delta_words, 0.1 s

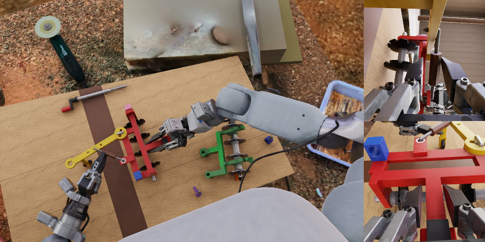R -97 1008 254, -81 50 -31, -35 0 93, 27. L -235 996 223, 38 0 92, -5 -100 2, 22. Camera 1213, 0 95 32, 100 0 0

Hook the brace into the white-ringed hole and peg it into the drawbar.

R tipaway 0 open 1 L up 3 near 1 tipaway 0 close 1
